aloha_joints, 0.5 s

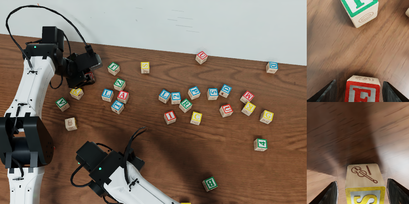R joints 57 124 92 -57 -1 77, 231 91 26, -1 0 -100, -36 -93 0, 50. L joints 7 162 153 -62 26 66, 598 268 26, 35 -38 -86, -86 -50 -13, 50. Camera 134 9 777, 46 3 -89, 11 -99 3
[0.126, 2.828, 2.662, -1.084, 0.451, 1.151, 0.54, 0.990, 2.170, 1.614, -0.994, -0.010, 1.346, 0.54]

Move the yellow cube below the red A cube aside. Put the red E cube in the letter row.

[0.122, 2.825, 2.648, -1.082, 0.449, 1.147, 0.54, 0.992, 2.169, 1.599, -0.994, -0.005, 1.345, 0.53]
